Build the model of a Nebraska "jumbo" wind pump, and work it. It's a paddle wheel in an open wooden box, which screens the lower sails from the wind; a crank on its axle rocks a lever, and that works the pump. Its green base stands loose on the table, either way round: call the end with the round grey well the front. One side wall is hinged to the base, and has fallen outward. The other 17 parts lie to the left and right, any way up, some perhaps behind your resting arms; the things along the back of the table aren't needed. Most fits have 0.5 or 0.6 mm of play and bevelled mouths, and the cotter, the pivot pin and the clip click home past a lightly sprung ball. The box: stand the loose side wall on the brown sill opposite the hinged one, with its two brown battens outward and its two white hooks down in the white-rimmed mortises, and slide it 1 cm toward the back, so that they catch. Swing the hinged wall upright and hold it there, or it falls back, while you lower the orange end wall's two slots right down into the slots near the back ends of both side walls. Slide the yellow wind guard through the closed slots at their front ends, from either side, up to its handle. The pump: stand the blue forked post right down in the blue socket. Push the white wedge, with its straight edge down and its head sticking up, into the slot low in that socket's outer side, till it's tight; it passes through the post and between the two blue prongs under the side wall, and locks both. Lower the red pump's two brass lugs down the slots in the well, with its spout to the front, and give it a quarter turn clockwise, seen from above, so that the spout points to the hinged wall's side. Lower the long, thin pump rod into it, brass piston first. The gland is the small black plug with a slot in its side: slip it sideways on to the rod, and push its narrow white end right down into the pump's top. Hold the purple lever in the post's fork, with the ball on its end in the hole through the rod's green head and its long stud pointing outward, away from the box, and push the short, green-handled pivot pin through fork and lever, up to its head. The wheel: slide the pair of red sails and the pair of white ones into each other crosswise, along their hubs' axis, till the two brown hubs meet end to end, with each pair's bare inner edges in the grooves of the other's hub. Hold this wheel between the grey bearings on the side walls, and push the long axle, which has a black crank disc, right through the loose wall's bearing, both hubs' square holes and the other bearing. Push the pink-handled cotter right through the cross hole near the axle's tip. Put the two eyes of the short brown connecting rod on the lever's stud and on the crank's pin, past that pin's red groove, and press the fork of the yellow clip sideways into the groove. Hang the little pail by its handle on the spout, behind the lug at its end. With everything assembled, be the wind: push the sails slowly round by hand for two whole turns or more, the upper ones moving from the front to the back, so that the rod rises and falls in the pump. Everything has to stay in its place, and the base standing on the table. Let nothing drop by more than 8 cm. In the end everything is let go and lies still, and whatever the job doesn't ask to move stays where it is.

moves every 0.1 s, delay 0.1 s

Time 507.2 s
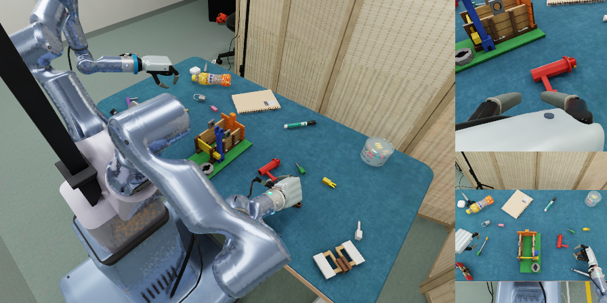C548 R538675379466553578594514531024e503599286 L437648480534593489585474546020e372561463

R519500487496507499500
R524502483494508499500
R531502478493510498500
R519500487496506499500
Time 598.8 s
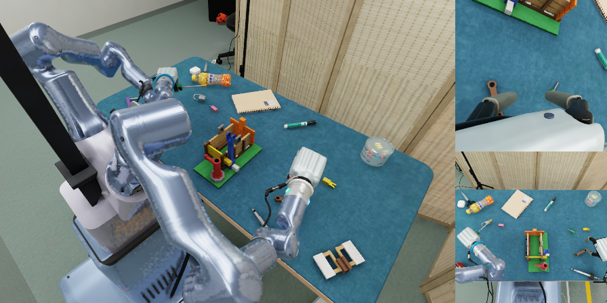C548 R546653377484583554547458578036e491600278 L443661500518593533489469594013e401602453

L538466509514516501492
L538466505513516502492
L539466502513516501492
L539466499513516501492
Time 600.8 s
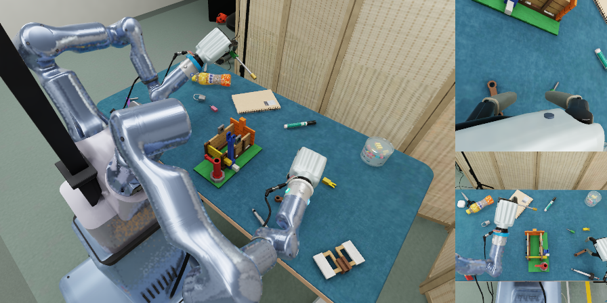C548 R546653377484583554547458578036e491600278 L501611473560552561559420510013e419582452

L513489472511511502492
L512490475509509501492
L510492475510509501492
L510492470512511502492
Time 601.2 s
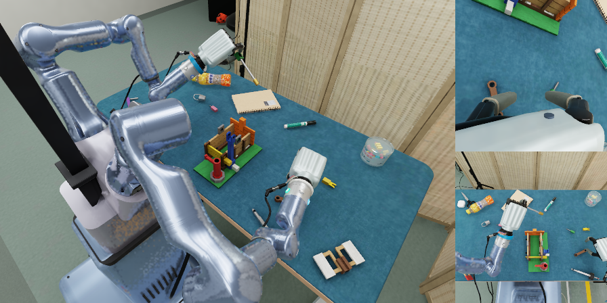C548 R546653377484583554547458578036e491600278 L505608462567544560561422489013e422580451

L509494475509509501492
L507495475509509501492
L507496469512511502492
L506497474509509502492
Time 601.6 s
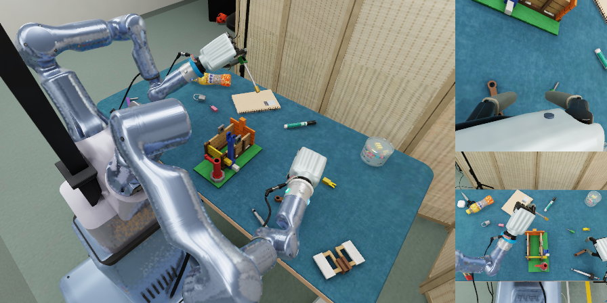C548 R546653377484583554547458578036e491600278 L508606451574538556560426470013e424578450

L504497475509509501492e501496500
L503499469512511502492e502496499
L502500476509508502492
L501501476509508501492
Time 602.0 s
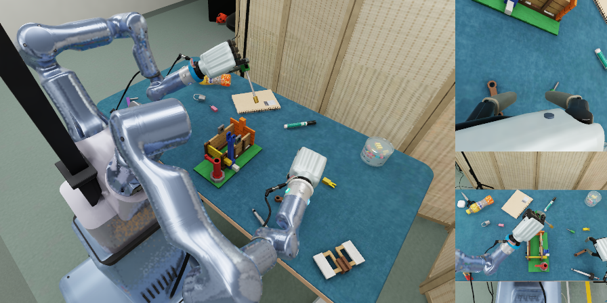C548 R546653377484583554547458578036e491600278 L509606442579533552558432455013e425577449

L500502468512511501492
L500502475509509501492
L498504475509509501492
L496506470512511502492
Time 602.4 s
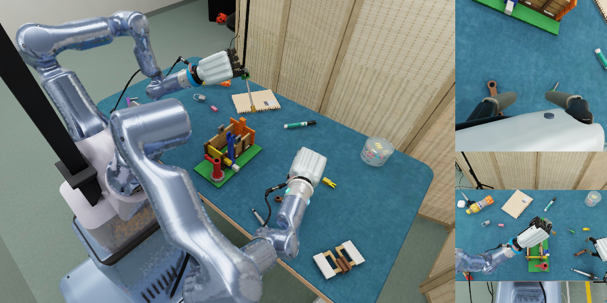C548 R546653377484583554547458578036e491600278 L508608431586526544551441437013e427575447

L497505476509509501492
L496506477509509501492
L493509472512511501492
L495507477509508501492
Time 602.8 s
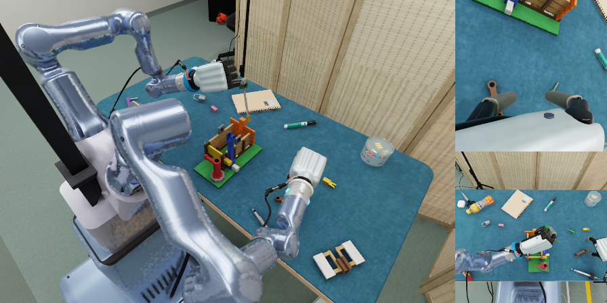C548 R546653377484583554547458578036e491600278 L506611421591522536542452423013e429574445

L493508479509508501492
L489512473512511502492
L492510479509509501492
L491511481509509501492
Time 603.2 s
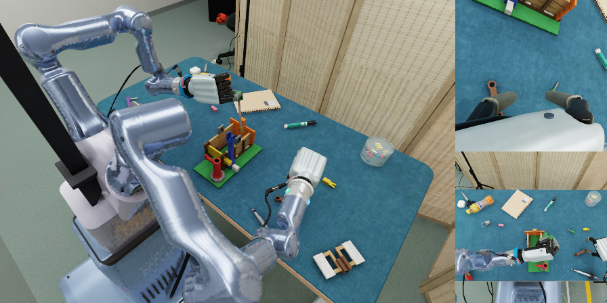C548 R546653377484583554547458578036e491600278 L503614413594520528534462414013e431573443

L486515477512511501492
L489512481509508501492
L489513483509508501492
L484517480512511501492e502497498
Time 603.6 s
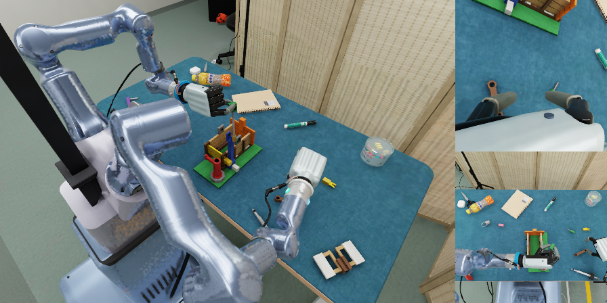C548 R546653377484583554547458578036e491600278 L498619406597517520524475406013e432572442

L487514484509509501492e501498499
L487513488508508501492
L485515488510509501492
L485516487509509501492
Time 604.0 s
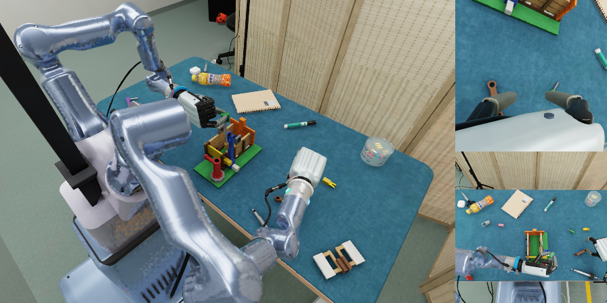C548 R546653377484583554547458578036e491600278 L492625400598517509511488401013e433572441

L490515492507506500492
L493515495505504500492
L494514496503503501492
L495511497502503501492
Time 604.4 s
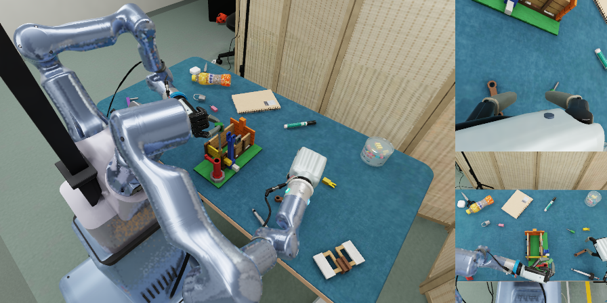C548 R546653377484583554547458578036e491600278 L489631397599516503504495400013e434574440

L496509498502502500492
L497508499502501500492
L496509499502501501492
L497508499502502500492
